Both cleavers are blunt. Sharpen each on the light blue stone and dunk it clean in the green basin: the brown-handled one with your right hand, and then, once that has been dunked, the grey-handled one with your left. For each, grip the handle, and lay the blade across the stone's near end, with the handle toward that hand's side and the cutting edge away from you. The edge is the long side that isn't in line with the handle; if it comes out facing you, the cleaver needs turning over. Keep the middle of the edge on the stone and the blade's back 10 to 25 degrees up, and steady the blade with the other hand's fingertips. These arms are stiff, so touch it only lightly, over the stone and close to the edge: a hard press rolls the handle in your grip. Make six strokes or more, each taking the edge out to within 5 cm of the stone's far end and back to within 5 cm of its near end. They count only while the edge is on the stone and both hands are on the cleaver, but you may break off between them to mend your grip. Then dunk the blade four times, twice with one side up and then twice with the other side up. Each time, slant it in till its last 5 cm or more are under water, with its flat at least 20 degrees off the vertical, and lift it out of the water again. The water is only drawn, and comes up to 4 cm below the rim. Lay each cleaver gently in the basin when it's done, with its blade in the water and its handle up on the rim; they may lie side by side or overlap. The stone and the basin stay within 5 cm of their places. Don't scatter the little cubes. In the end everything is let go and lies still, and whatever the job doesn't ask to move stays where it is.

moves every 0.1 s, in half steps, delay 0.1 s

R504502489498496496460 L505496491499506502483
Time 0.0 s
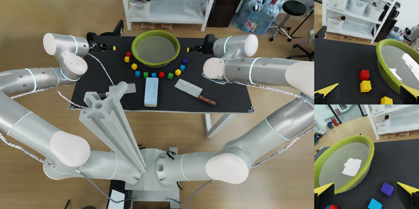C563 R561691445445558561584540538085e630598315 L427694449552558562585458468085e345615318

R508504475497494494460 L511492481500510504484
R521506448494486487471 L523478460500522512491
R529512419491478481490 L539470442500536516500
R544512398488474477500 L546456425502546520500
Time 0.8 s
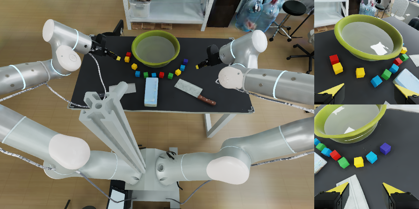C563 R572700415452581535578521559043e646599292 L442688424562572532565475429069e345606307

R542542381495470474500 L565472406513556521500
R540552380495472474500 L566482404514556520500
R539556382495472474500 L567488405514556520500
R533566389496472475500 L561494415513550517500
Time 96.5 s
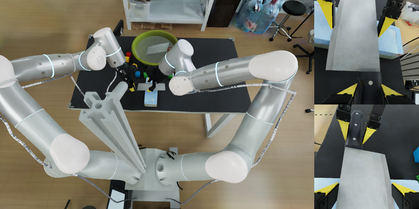C563 R489723395443582493496506600070e611609340 L466722389539585466501463407032e359615333

R498500436 L497500438
R498500436 L497500438
R500500437 L497500438
R500500437 L497500438
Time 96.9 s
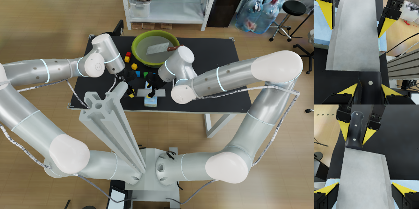C563 R489723382443582492496506600070e610604336 L466722376539585466501463407032e355612327

R500500437 L495500437
R500500437 L495500437
R500500437 L498500436
R498500448 L498500448
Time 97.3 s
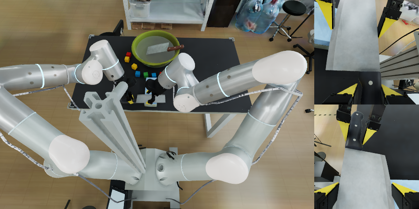C563 R488723370443582492496507600070e608600332 L465722365539585466501463407032e353609321

R496500459 L500500461
R499500478 L500498479
R501500491 L501500491
hold
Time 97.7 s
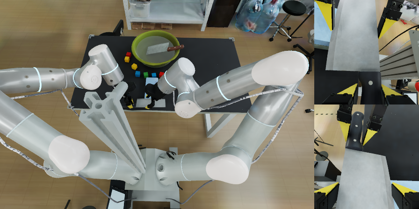C563 R488723364443582492495506600070e606597329 L465722358539585465501462407032e352608318

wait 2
R505484499
R512470495
R536436505502502501500
R562416513
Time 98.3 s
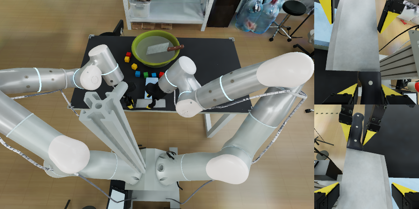C563 R489721364444582492495507600070e608597328 L465722358539585465501462407032e352608318

R592406540506504501500 L500490507504500500490
R614408562506506501500 L500482512510500499490
R629420576506508501500 L501458522524500498490
R633426582506510501500 L502438529534500497490
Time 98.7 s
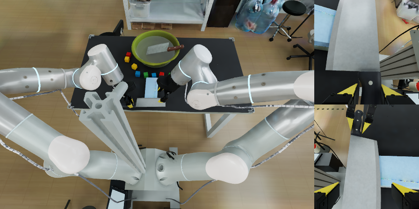C563 R510708369448585492494506600070e632598311 L465721359539587470501467406032e352606315

R638442581507510500500 L502406548536488493490
R642454581507510500500 L500384563537476489490
R630472571505510499500 L497388577509452480490
R614482562503510499500 L497404577481436473490
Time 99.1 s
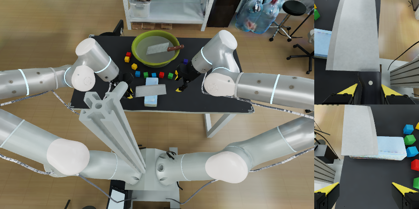C563 R536699382449586497497502600070e645601296 L466704369547588493512485402032e349601303

R580490542501508498500 L492424585466432471490
R552492530501506498500 L491430587463434469490
R522496513 L491432590458436469490
R509498505 L492436585456438468490
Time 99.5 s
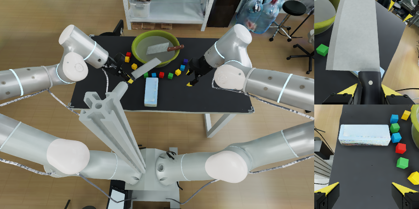C563 R549697389451587500501501600070e649603291 L467689382564577499546460420032e348600298

L493440587455442466490
L496446581450446466490
L498452582447450464490
L500454583445454463490
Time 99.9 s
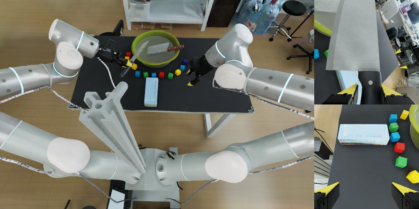C563 R550697390451587500501500600070e649603290 L466675400582557507556423471032e347602301

L501462582443458462490
L503468583442460461490
L503474583440464460490
L504478581438468459490
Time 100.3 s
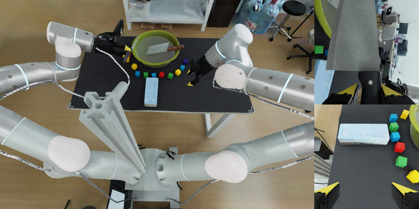C563 R551697390451587500501501600070e649603290 L465667414591539513537409518032e348604307

L503484583436472458490
L503488583436474458490
L504492584435480457490
L505494582434484454490
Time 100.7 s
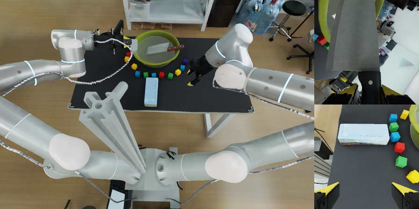C563 R551697390451587500501500600070e649603290 L465662432596517522497427569032e348610317

L503500585435488453490
L504506584435492453490
L505508579442496457490
L505508570449500461490
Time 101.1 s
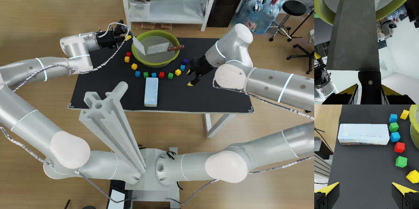C563 R551697390451587500501500600070e649603290 L464662448596496527473473593032e350619328

L503504550465500473490
L503504534480500483490
L502500517491500492490
L502498508
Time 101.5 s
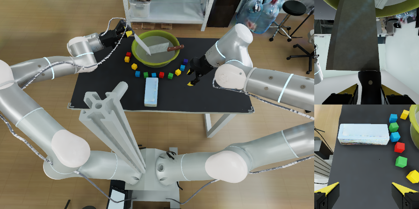C563 R551697390451587500501500600070e649603290 L465663456595487529471500596032e352625335

L501498503
L500496504
L500498504
L499498502
hold
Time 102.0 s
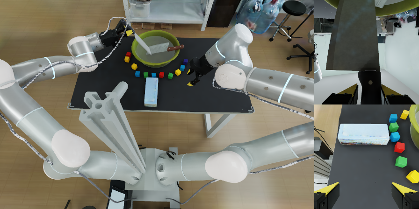C563 R551697390451587500501500600070e649603290 L465662457595486529471500596032e352626336

hold
L503514499501500498490
L504530500
L509562501499500495490
L512586503500502493490
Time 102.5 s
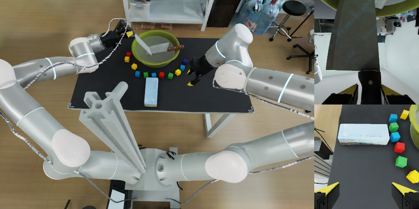C563 R551697390451587500501500600070e649603290 L466665457594485529471499596032e352628337

L517598503
L518598506
L519580504
L517568503
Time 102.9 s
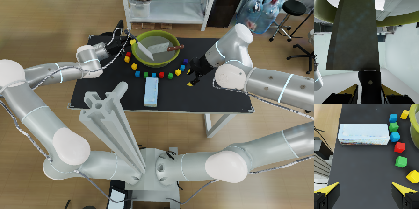C563 R551697390451587500501500600070e649603290 L468681458594482528471500596032e352637343

L513548501
L509534501
L504516500
L502506501
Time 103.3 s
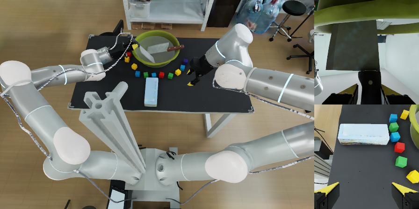C563 R551697390451587500501500600070e649603290 L471690458594482528471501596032e353642346

L496490500
L492478498
L484450495
L481426493
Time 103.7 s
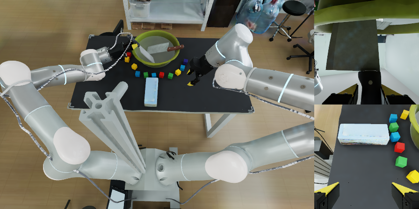C563 R551697390451587500501500600070e649603290 L470688458594482528472502596032e353641345

L478410494
L478406494
L482428494
L487446495
